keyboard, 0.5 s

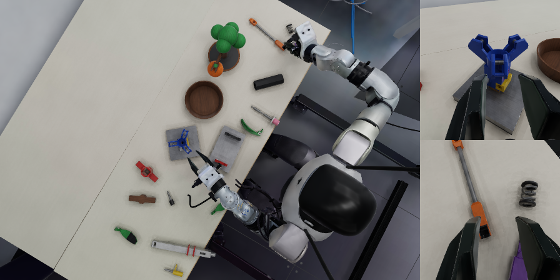R 269 1033 364, -41 73 55, 85 9 51, 32. L -47 987 -18, -62 25 75, 77 -1 64, 25. Camera 1083, 0 100 4, 100 0 0

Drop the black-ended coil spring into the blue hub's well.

R> d11 f5 w14 i1 e5 l1 L> x1
